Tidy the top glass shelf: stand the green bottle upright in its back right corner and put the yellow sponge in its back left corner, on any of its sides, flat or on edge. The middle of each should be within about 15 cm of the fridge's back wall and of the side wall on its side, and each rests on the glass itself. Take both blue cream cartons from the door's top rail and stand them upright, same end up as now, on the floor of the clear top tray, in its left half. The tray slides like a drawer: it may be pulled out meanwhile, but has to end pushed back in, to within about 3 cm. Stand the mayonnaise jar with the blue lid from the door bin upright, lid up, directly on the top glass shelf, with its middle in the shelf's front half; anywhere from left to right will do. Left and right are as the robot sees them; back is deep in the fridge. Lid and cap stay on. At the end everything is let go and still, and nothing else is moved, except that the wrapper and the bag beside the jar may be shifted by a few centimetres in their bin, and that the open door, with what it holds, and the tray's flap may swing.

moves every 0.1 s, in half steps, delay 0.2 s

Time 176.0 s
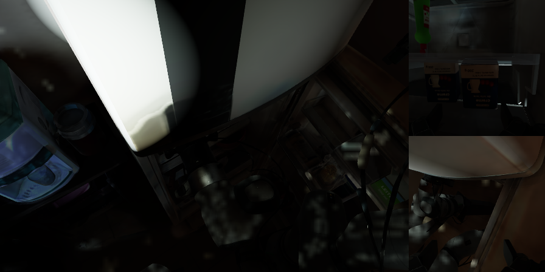C560 R596609357444575466548563561089e609605287 L478647351461505592408500461082e518646195

L546528522496524507500
L548530524496524509500
L557534526496526509500
L568540531494530509500
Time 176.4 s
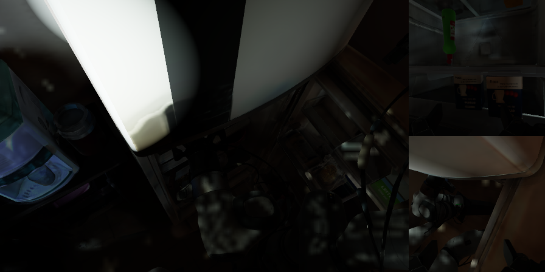C560 R596609357444575466548563561089e609605287 L489652350478510597402498478082e512646187

L552532523496522507500
L554530524496522509460
L562532526494526509460
L575538529492530508463
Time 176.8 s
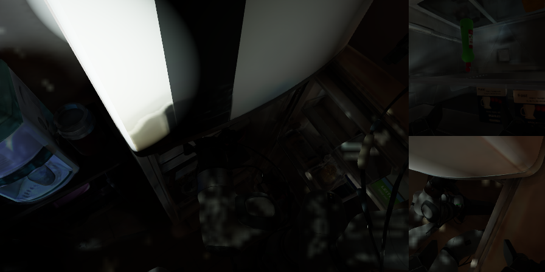C560 R596609357444575466548563561089e609605287 L498658354490515598401495491082e513646187

L556530524494522507473
L560532525492522506482
L568536527490524506492
L579544530488528507500e519508521
